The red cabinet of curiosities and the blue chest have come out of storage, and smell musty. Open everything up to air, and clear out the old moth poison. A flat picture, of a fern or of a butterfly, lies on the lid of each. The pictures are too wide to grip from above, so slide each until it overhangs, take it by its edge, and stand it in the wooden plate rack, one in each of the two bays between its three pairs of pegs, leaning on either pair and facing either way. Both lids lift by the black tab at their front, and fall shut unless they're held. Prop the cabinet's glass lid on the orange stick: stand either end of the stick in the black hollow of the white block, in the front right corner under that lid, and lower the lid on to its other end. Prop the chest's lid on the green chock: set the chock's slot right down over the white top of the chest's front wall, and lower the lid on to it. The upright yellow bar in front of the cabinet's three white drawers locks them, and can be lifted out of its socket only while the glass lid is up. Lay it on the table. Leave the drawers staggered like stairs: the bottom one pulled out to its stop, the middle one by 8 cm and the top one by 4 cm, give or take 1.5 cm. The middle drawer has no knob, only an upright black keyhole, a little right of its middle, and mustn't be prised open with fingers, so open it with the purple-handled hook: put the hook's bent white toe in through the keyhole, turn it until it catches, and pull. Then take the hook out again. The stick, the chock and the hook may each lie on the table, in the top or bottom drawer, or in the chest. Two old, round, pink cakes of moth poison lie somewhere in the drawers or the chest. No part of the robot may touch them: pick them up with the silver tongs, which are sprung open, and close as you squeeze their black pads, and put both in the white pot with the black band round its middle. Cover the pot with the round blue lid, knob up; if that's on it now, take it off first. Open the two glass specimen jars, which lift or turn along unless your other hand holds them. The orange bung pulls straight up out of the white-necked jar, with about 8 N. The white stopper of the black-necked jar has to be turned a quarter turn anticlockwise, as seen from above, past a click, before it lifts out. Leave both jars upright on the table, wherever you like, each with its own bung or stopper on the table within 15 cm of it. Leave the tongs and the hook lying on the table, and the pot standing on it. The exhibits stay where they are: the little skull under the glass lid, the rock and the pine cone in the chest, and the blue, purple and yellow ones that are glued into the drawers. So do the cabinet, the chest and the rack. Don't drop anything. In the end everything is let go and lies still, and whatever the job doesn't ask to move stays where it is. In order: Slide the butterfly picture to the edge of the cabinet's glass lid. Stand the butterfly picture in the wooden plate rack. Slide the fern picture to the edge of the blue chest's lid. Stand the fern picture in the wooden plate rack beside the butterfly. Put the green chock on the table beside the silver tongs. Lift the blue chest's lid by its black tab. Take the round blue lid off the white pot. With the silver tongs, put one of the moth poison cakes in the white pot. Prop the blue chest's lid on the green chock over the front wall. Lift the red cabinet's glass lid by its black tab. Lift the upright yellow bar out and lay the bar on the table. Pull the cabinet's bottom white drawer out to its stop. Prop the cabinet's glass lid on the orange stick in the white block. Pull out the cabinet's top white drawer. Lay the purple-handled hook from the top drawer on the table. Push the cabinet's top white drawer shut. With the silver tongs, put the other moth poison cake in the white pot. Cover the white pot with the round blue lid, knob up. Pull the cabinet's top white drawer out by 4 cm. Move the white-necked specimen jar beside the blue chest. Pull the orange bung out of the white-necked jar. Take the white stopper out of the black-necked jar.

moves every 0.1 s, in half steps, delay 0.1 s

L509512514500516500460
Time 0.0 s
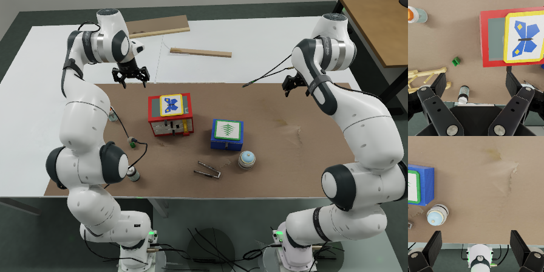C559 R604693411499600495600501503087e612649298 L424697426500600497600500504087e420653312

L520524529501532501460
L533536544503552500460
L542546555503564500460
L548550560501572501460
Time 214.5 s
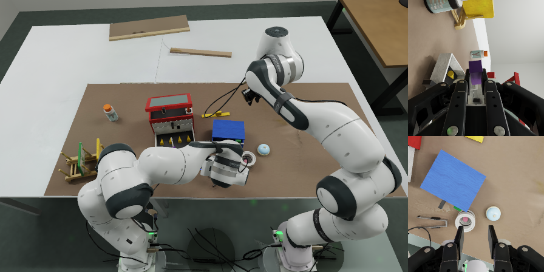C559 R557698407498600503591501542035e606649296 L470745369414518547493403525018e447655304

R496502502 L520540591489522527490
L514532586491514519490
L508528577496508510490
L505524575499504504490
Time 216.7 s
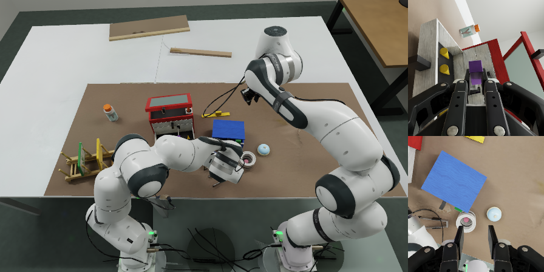C559 R556698408498600503591501542035e606649297 L471754388418509557511405530018e452663317

R503502500
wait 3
L503502500501498499490
L506506500504496496490
L506506500
L506506500
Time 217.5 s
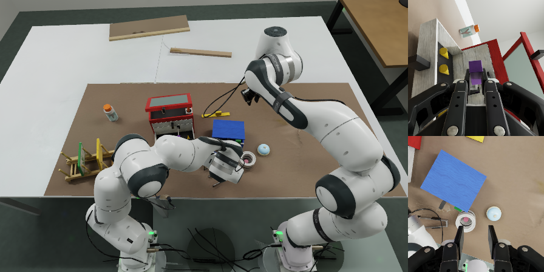C559 R556698407498600503591500542035e606649297 L471753388418509557510405529018e452663317

L504506498501498499490
L504506498
L503508503
L503508506
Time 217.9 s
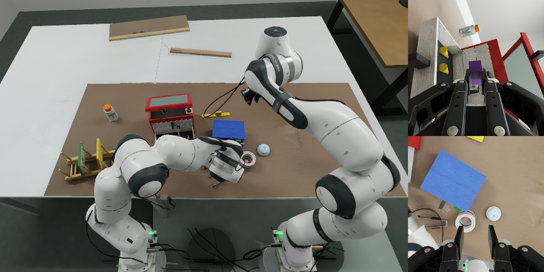C559 R557698407498600503591500542035e606649297 L472754388418509556509405528018e453663317

L502506510
L501504511
L499504516
L498502517
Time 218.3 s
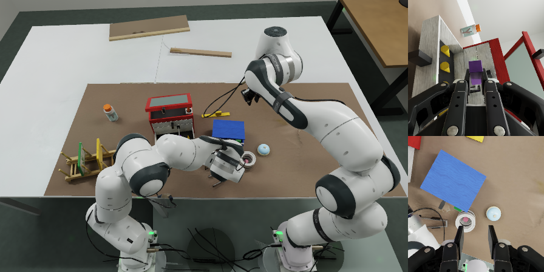C559 R557698407498600503591500542035e606649297 L472755388418509556509405529018e453664318

L495502520
L493502520
L494502516
L496502513
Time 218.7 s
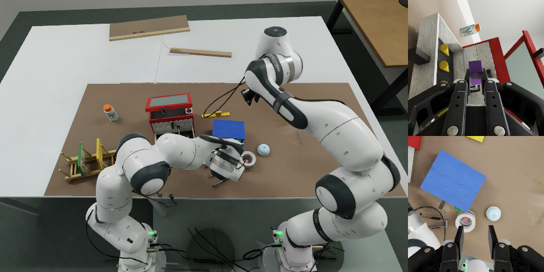C559 R557698407498600503591500542035e606649297 L472755390417509555509404528018e453665319

L498502511
L499500510
L499500507
L500502506
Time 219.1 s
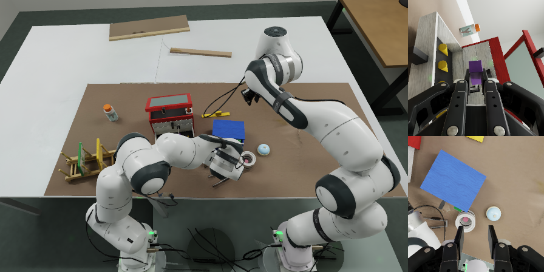C559 R557698407498600503591500542035e606649297 L471755391417508555509404528018e453665319

L500502503
L500502503
hold
hold
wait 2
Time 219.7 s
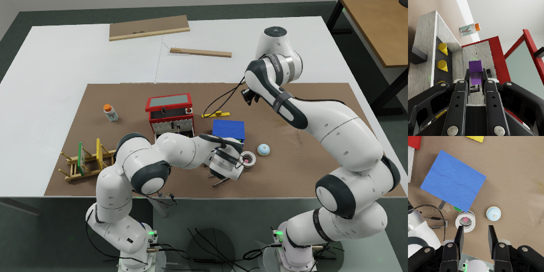C559 R556698408498600503591500542035e606649297 L471755391417509556509404528018e453665319

hold
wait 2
L500500506
L499500510
L498500514
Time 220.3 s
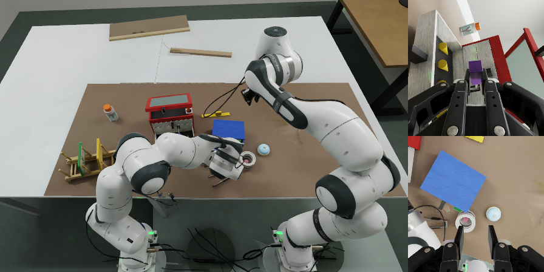C559 R556698408498600503591500542035e606649297 L471755392418509556509405528018e453665319

L497502516
L498500511
L499500507
L499500504
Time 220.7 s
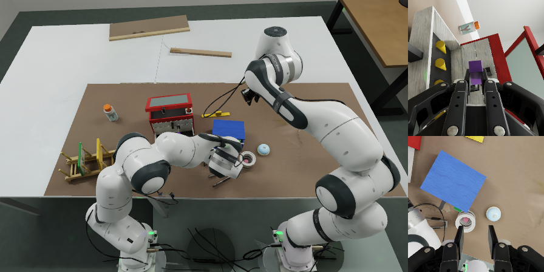C559 R556698408498600503591500542035e606649297 L471755394418509556509405528018e453665319

hold
L496500502502494483490
L493498499505490467490
L488494495509486451490
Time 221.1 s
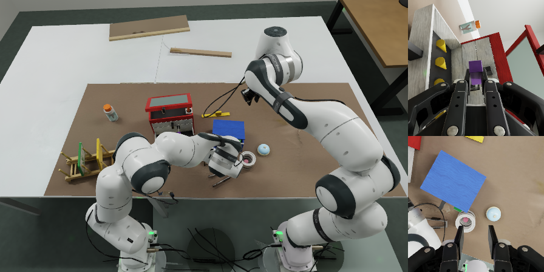C559 R556698408498600503591500542035e606649297 L471756395418512556505404528018e451664319

L485488487511482440490
L485486481514480434490
L483486477514480431490
L480490471515478433490
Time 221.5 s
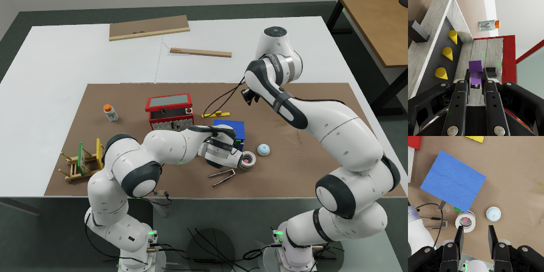C559 R556698408498600503591500542035e606649297 L471755396421535550474407524018e445658313

L479494470515478433490
L483496468512478438490
L484498467513480444490
L488500462509484460490
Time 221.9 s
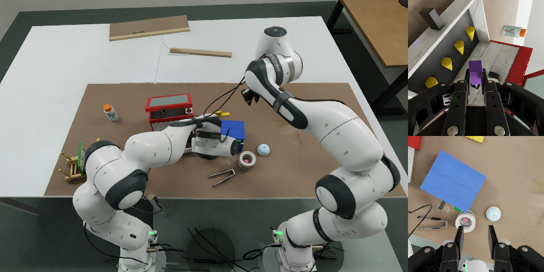C559 R556698408498600503591500542035e606649297 L471755396432557546443419517018e438653303

L492502458507488471490
L496504445509490481490
L497508435511490488490
L496508427512490492490
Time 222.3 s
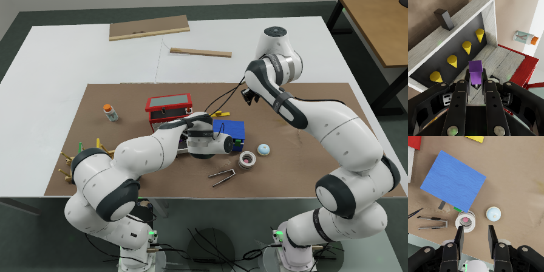C559 R556698408498600503591500542035e606649297 L471754392438564546434426513018e434650296

L496508418514492496490
L496508415513492498490
L494506417511492499490
L495504425510492501490
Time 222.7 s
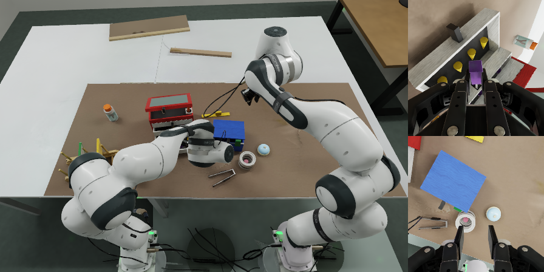C559 R556698408498600503591500542035e606649297 L473756384438562548433426509018e434649292

L494502432508492500490
L494500441506492500490
L494500444504492501490
L494498446504492501490
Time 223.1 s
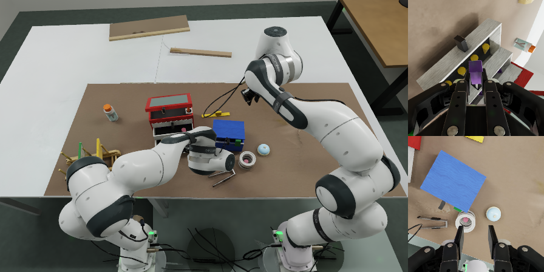C559 R556698408498600503591500542035e606649297 L474756379439561550433427507018e433649289

L493498448503492503490
L495500455501492501490
L494502462501494501490
L497506476499496513490
